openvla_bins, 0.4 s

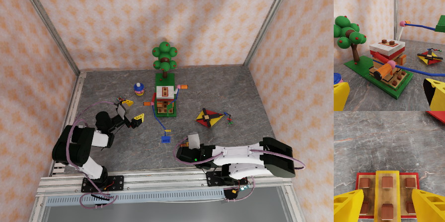R 125 192 955, -10 -13 99, 99 -14 8, 62. L -156 -8 945, 77 -53 35, 63 67 -39, 92. Camera 956, 0 -52 -85

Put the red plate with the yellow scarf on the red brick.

128 128 128 128 128 128 167 128 128 128 128 128 128 254
